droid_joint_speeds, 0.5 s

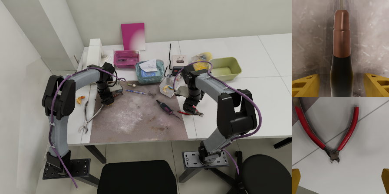R joints 11 90 59 -59 14 -44, 267 -320 85, 6 -24 -97, 81 -56 19, 93. L joints -25 126 92 -56 0 39, 370 155 15, 0 0 -100, -90 -44 0, 47. Camera -184 -47 891, 53 -2 -85, -6 -100 -2

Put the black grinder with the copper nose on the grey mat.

[0.00, 0.00, 0.00, 0.00, 0.00, 0.00, 0.00, 0.00, 0.01, 0.02, -0.01, 0.01, 0.01, 0.55]
